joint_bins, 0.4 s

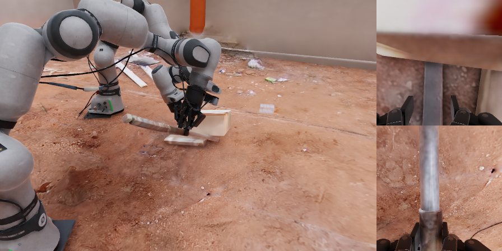R joints 58 36 -26 -82 6 84 -19, 447 -139 212, -33 -39 -86, 78 -63 -2, 31. L joints 11 30 -35 -133 104 161 -112, 467 202 34, 42 -10 -90, -12 -99 5, 52. Camera 448 -923 676, 2 87 -49, 100 -3 0

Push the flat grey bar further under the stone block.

128 128 128 128 128 128 128 1 126 138 130 135 134 125 126 147
